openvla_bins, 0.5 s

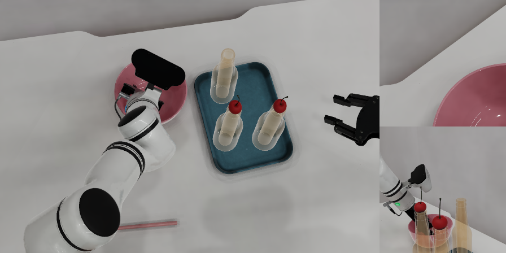R 259 -28 892, -85 -32 43, 46 -84 28, 35. L -103 -70 1068, -11 -24 96, 88 43 21, 29. Camera 1033, 0 -31 -95

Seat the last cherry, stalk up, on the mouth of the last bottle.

128 128 128 128 128 128 140 126 133 131 128 128 127 115
